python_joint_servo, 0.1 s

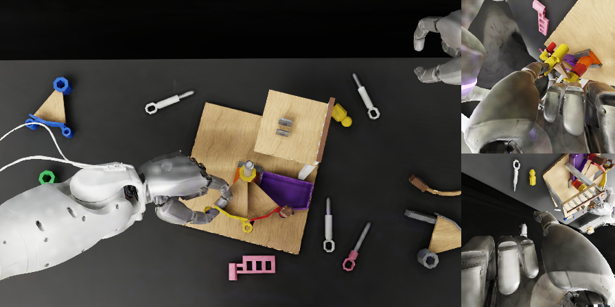R joints 101 -51 -16 70 -81 13 7, 583 -268 250, 2 26 -97, -100 6 0, 30, tips -50 -75 196, -46 -112 196, -26 -77 96, -8 -80 90, 10 -86 79. L joints 88 -49 -33 91 -75 -13 25, 345 52 120, -38 -60 -70, 87 -48 -5, 2, tips -41 90 187, -40 98 187, -25 79 99, -6 81 93, 14 87 84. Camera 260 33 1030, 20 0 -98, 2 -100 0
right.servo_j([1.763, -0.896, -0.280, 1.222, -1.417, 0.220, 0.127])
right.gripper.move(0.030)
right.move_thumb(-0.050, -0.075, 0.196)
right.move_index(-0.046, -0.112, 0.196)
right.move_middle(-0.026, -0.077, 0.096)
right.move_ring(-0.008, -0.080, 0.090)
right.move_little(0.010, -0.086, 0.079)
left.servo_j([1.543, -0.848, -0.573, 1.591, -1.308, -0.235, 0.437])
left.gripper.move(0.002)
left.move_thumb(-0.041, 0.090, 0.187)
left.move_index(-0.040, 0.098, 0.187)
left.move_middle(-0.025, 0.079, 0.099)
left.move_ring(-0.006, 0.081, 0.093)
left.move_little(0.014, 0.087, 0.084)

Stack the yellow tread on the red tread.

right.gripper.move(0.031)
right.move_thumb(-0.049, -0.075, 0.196)
right.move_index(-0.046, -0.111, 0.196)
left.servo_j([1.538, -0.845, -0.574, 1.586, -1.309, -0.237, 0.441])
left.gripper.move(0.000)
left.move_thumb(-0.041, 0.089, 0.188)
left.move_index(-0.041, 0.099, 0.188)
